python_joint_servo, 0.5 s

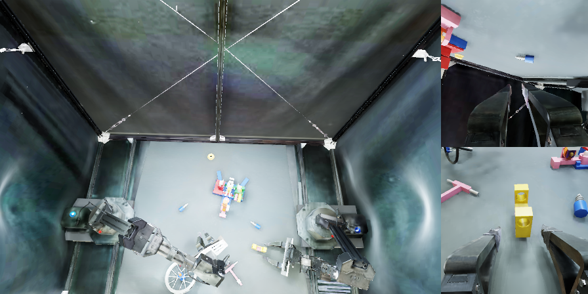R joints 75 34 65 89 -76 9, -113 -224 22, 25 93 -26, 97 -26 0, 45. L joints -24 44 -24 34 109 23, -54 54 101, 73 30 -61, -54 80 -25, 13. Camera -202 5 1269, 43 -2 -90, 2 -100 3
right.servo_j([1.315, 0.589, 1.131, 1.548, -1.325, 0.163])
right.gripper.move(0.045)
left.servo_j([-0.419, 0.761, -0.417, 0.599, 1.894, 0.406])
left.gripper.move(0.013)

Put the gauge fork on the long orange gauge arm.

right.servo_j([1.287, 0.599, 1.134, 1.524, -1.330, 0.178])
right.gripper.move(0.046)
